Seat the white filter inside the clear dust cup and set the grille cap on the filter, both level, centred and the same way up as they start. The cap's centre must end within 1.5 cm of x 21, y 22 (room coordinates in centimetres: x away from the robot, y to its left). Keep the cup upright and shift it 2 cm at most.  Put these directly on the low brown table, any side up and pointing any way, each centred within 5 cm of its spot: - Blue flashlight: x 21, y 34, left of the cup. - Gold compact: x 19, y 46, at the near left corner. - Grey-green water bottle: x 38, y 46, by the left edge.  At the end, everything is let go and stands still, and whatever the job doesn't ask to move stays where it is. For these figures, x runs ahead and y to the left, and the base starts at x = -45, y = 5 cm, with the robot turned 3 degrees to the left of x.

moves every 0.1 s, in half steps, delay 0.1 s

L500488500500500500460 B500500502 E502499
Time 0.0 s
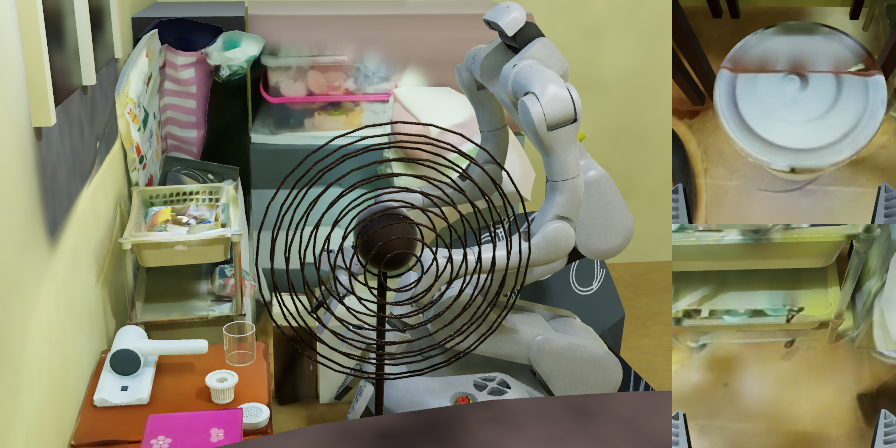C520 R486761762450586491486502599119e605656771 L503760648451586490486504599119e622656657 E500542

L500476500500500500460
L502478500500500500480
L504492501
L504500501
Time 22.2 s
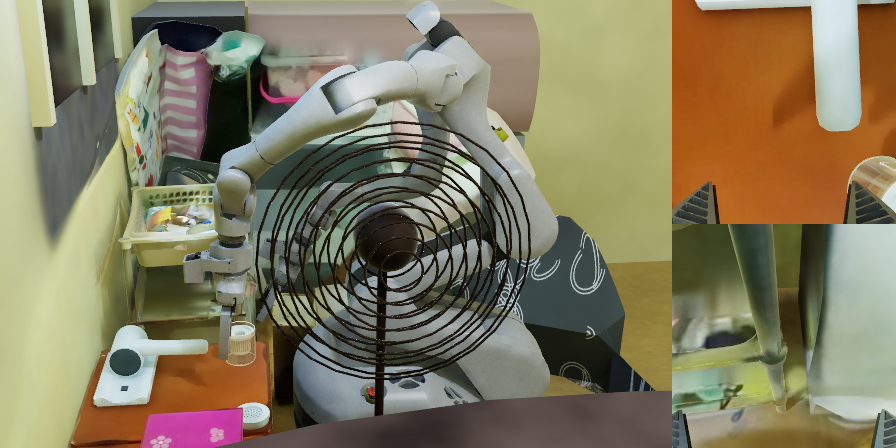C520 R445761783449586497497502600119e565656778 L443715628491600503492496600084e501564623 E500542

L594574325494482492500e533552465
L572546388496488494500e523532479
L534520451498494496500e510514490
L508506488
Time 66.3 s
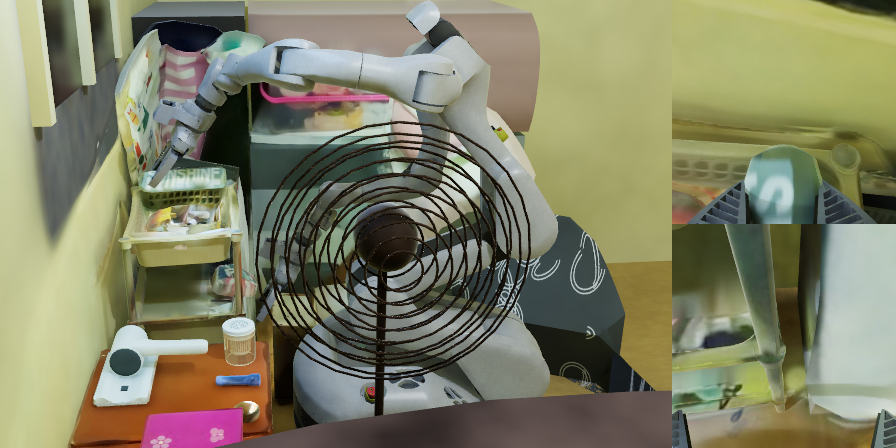C520 R446761783449586497497502600119e565656778 L380651757441580505481481596043e482555687 E500542

L486480430494510498490e494484438
L485468393492516498490e497476404
L490460366490520496490e504472380
L499452342488520496490e516472366
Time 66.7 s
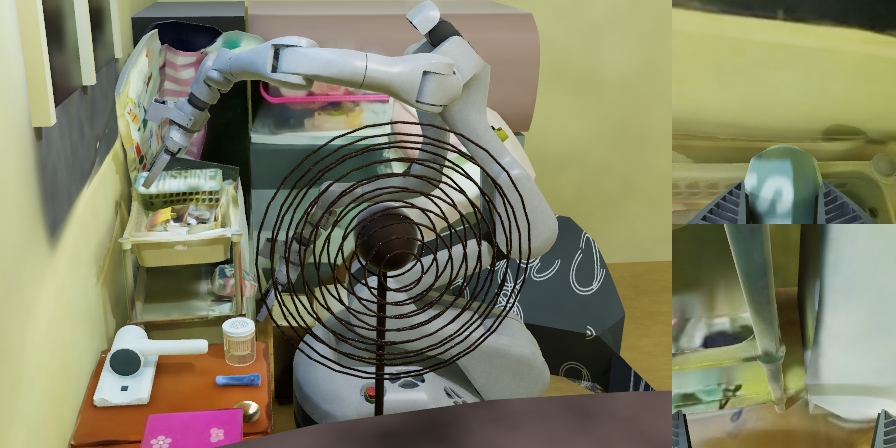C520 R446761783449586497497502600119e565656778 L379646739444582506492487599043e483551673 E500542

L512450328486520498490e533472359
L526450323486520498490e547476359
L538452325486518498490e558482368
L545458335486516500490e564488382
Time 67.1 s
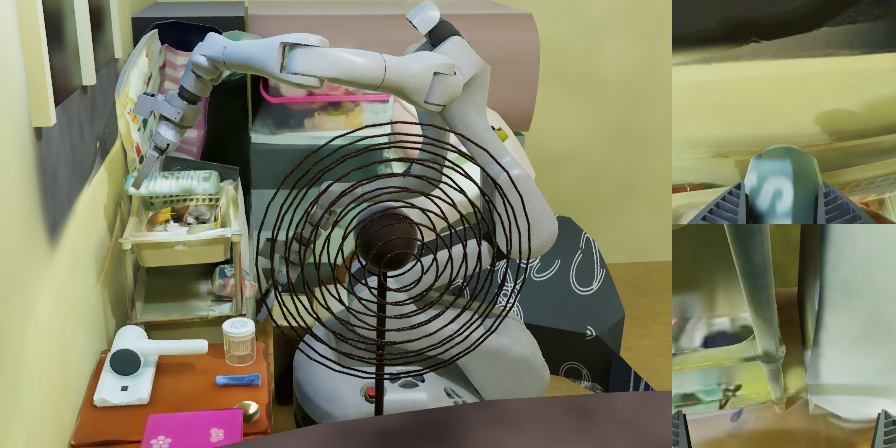C520 R446761783449586497497502600119e565656778 L384638705447584506506496600043e490547647 E500542

L547466357486512500490e563494402
L540474389490508500490e552498430
L524484429492506500490e533500457
L509490468e515500482
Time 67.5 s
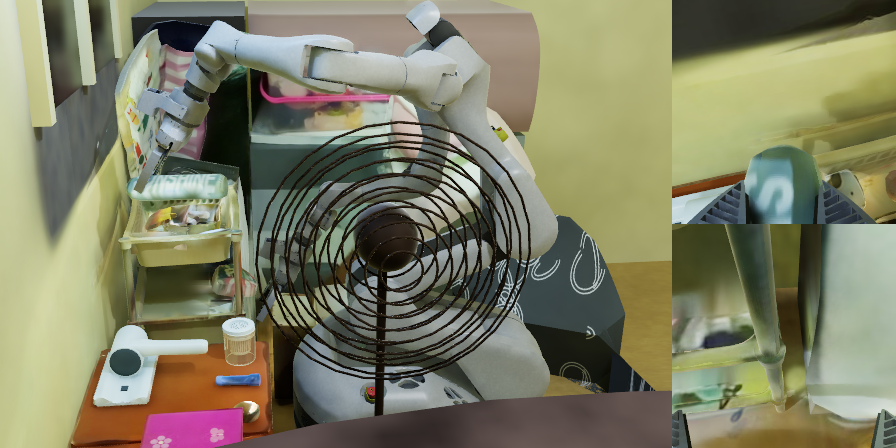C520 R446761783449586497497502600119e565656778 L392633683448585504513503599043e499546632 E500542

L500496490
L498498496
L498498496
L498498496
L498498498
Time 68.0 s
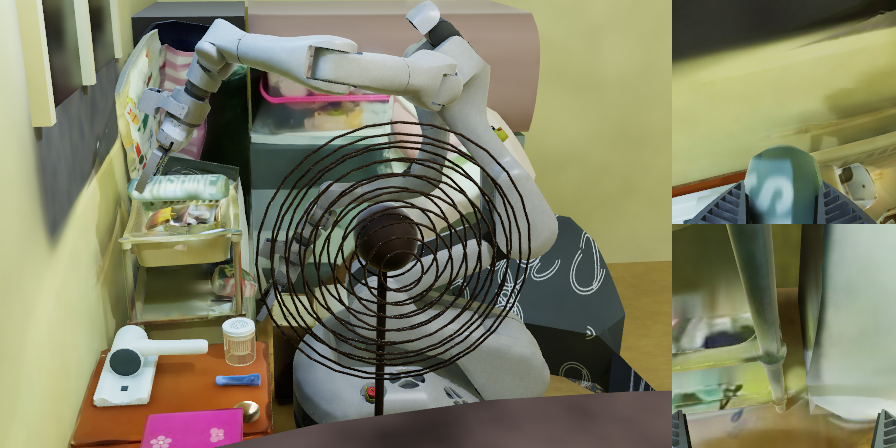C520 R445761783449586497497502600119e565656778 L392633682448585503513504599043e500546631 E500542

hold
L489528482500494500490e494510500
L464608431500480496490e478538505
L445712356498462492490e457578515
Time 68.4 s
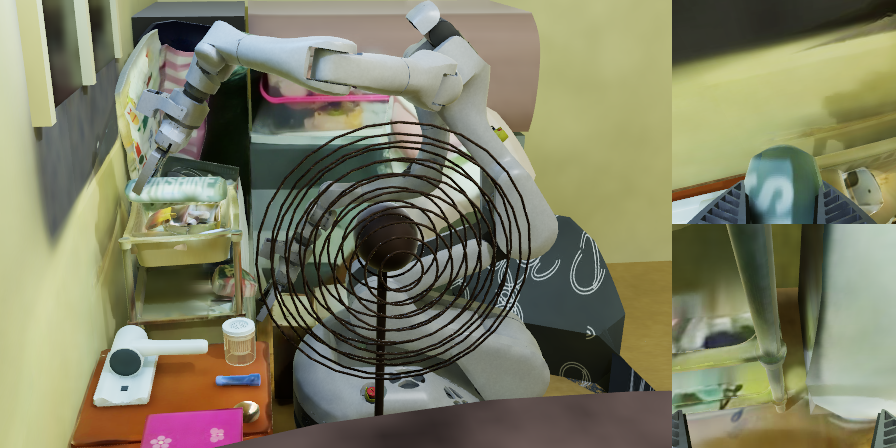C520 R445761783449586497497502600119e565656778 L388640676448585500508504600043e498550631 E500542

L451784286488456494490e447612520
L481688357488474498490e467576515
L506690336482482499490e475586515
L512720270468488507490e477616521
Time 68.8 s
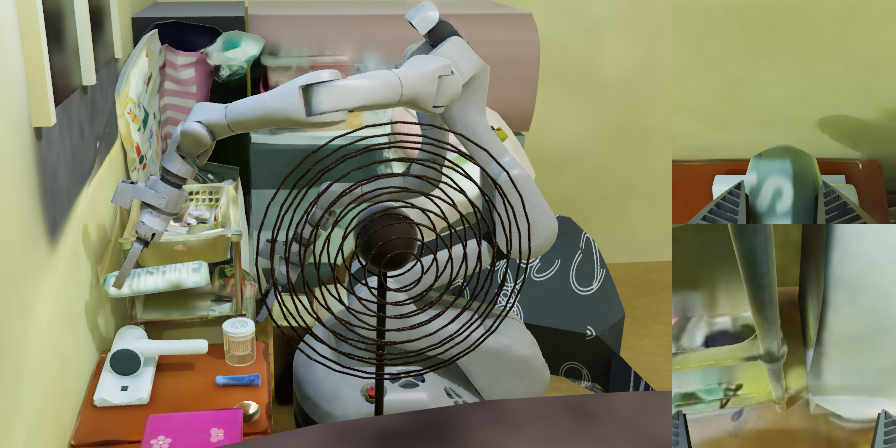C520 R445760783449586497497502600119e564656778 L380682641449584482487513598043e491567634 E500542

L530666333476492499490e486590514
L534624371478502499490e494582514
L533614357472510503490e497586516
L546600388476508499490e502572512
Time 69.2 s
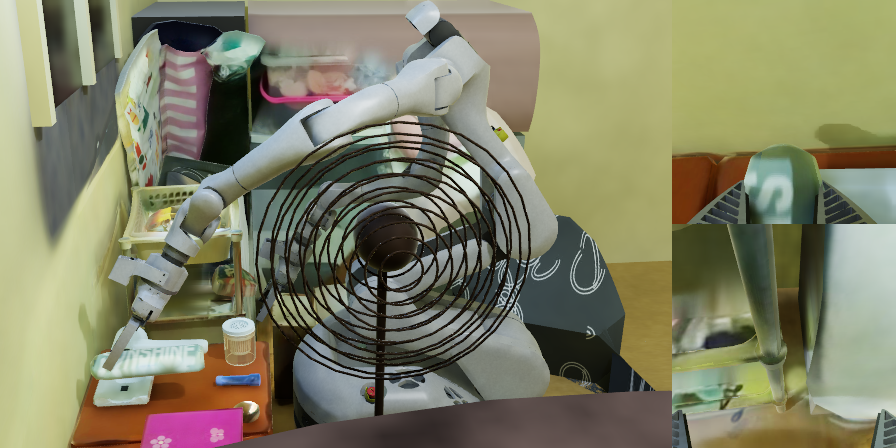C520 R445761783449586497497502600119e565656778 L385711609449579467486530594043e489580636 E500542

L515540460490504500490e502532506
L502510494
L502504500
L504504498
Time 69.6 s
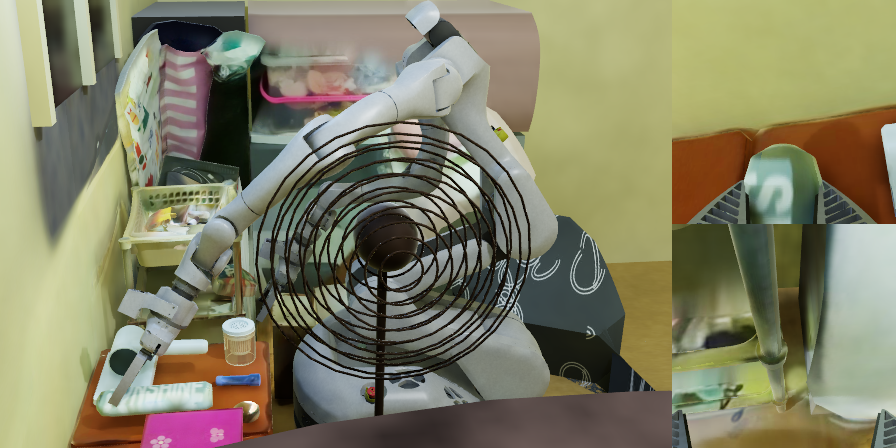C520 R445761783449586497497502600119e564656778 L389719600448577463489537592043e489589637 E500542

L502504498
hold
hold
hold
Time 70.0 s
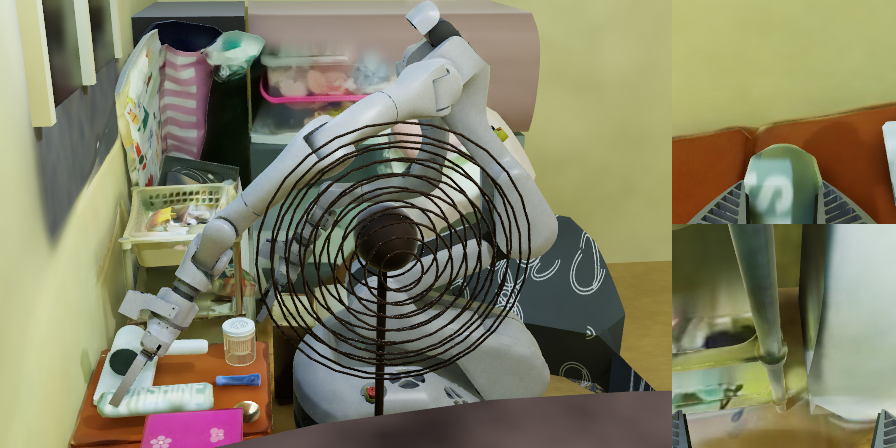C520 R445761783449586497497502600119e564656778 L389720599448577462489537592043e489590638 E500542

L500514500e500512506
L500538500e495536520
L504548500e495542526
L504530502e497524516
L502508502
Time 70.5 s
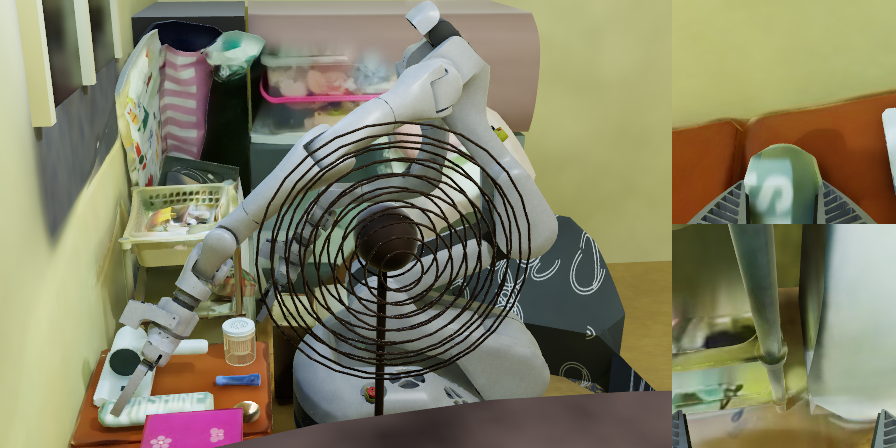C520 R445761783449586497497502600119e564656778 L390726599449577462489538592043e489594641 E500542

hold
hold
L496498498
L496498498
hold
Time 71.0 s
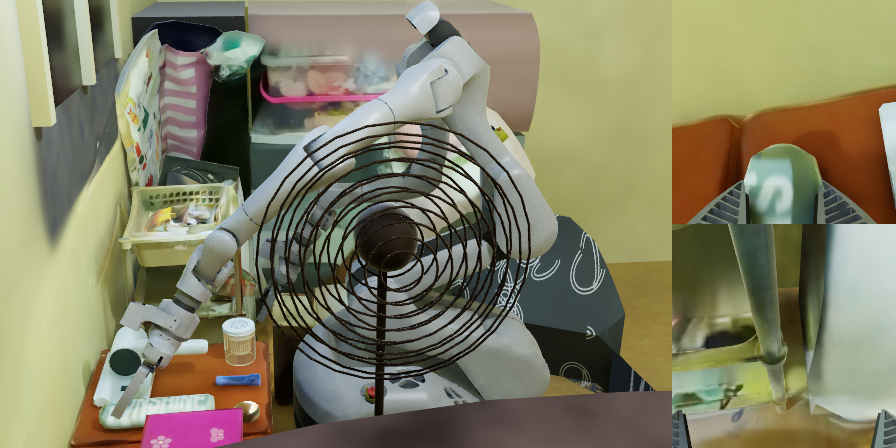C520 R445761783449586497497502600119e564656778 L389726599448577462489537592043e489595641 E500542

hold
L500500502500500500534
L500500502500500500534
L500488500500500500521
